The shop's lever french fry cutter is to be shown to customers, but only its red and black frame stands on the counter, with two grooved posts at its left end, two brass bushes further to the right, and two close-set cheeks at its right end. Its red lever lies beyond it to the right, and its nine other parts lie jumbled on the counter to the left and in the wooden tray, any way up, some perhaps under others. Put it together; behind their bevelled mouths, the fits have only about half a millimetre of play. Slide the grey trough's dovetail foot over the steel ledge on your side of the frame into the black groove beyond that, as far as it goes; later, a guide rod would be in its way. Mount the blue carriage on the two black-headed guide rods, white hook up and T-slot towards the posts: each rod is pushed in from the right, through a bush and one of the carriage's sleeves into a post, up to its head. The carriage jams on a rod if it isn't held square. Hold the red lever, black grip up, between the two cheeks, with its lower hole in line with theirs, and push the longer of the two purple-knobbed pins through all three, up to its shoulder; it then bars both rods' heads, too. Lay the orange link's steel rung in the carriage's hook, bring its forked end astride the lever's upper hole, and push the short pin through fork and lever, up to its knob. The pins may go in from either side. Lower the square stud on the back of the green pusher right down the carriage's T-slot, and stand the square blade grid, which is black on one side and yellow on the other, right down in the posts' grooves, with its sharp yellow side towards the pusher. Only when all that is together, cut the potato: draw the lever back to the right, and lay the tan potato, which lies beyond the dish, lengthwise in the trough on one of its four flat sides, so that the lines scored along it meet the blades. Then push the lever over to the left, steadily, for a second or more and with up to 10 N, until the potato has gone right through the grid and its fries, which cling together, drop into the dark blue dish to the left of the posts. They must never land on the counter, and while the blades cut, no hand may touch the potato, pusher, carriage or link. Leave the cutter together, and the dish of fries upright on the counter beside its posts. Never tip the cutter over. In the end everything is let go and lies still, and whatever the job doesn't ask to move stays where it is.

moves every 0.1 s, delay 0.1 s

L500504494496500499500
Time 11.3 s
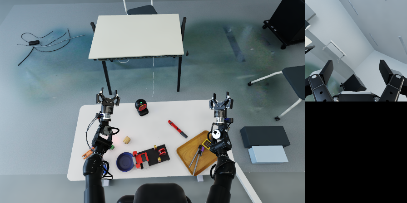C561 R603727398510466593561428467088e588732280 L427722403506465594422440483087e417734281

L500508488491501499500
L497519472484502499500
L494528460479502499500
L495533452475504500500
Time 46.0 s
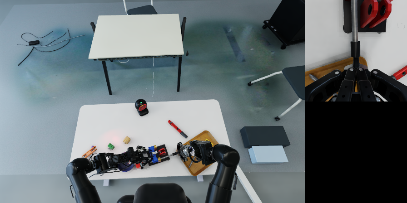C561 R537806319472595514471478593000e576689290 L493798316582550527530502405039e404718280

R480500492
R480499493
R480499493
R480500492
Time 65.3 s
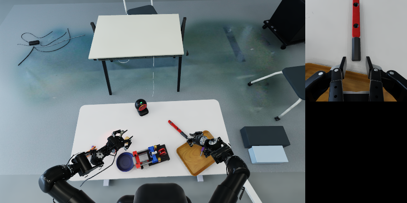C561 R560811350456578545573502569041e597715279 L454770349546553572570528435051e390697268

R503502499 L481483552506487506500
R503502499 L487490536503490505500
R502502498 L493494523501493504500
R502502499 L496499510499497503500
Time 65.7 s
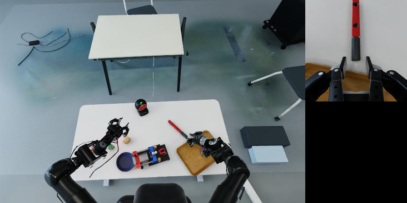C561 R560811350456578545573502568041e597716279 L448764364532550580577535447051e394696272

R502501499 L499501503
L499503499e498505499
L498503499e498505499
L496506498
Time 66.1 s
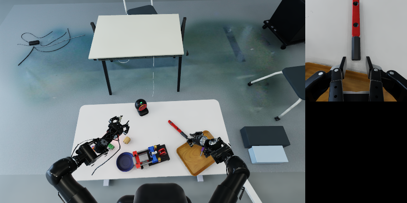C561 R561811350456578544573502568041e597716279 L449762366531550581577536448051e395696273

L496506498
L498502499
L498502500
hold
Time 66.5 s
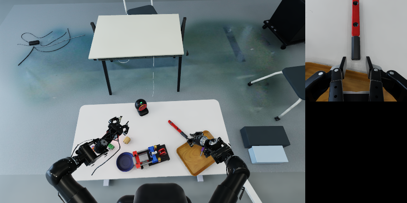C561 R561811350456578544573502568041e597716279 L448764365530552580577536448051e395697273

hold
hold
hold
R496507504
R492514508
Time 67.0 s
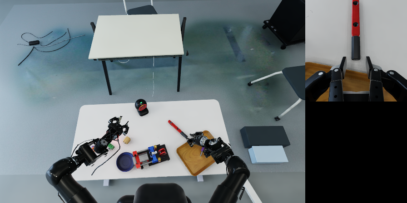C561 R561812351457578545573501568041e597716279 L448764365530552580577536448051e395697273

R487518509
R485518509
R488515507
R489511506
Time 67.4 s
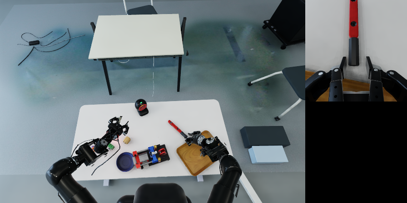C561 R558819354457579544573501568041e591723282 L448764365530552580577536447051e395697273

R493506504
R495502501
R497500500500499501460
R498499501500500501460
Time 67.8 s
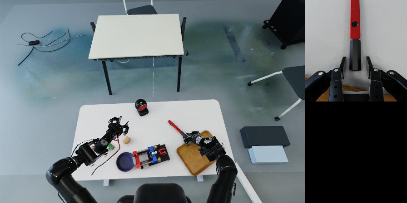C561 R557821355457579544573502568034e589725282 L448764365530552580577536448051e395697273

R498499501500500500472
R498499501500500500478
R498499500500500500478
R499499500500500500478
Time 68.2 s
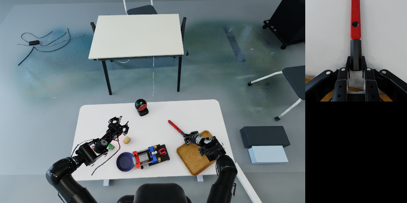C561 R556821355457579544573502568023e588725282 L448764365530552580577536448051e395697273

hold
hold
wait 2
R501490501
R500480501
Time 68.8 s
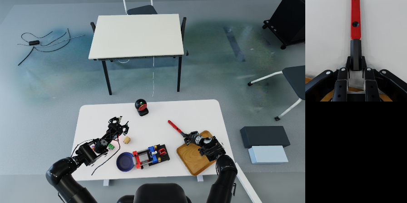C561 R556820354457579543573502568023e590722282 L448764365530552580577536448051e395697273

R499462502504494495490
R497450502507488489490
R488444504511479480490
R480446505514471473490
